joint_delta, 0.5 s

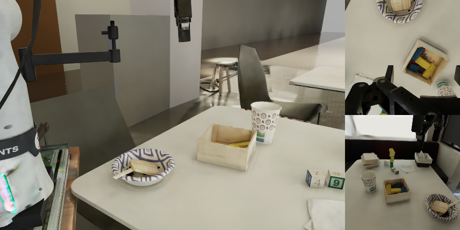R joints 0 -29 18 -146 1 119 29, 380 100 314, 4 -12 -99, 25 96 -10, 86. Camera 172 -532 376, 26 90 -34, 96 -27 0

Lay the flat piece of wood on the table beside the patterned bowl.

R511526480381527597446493
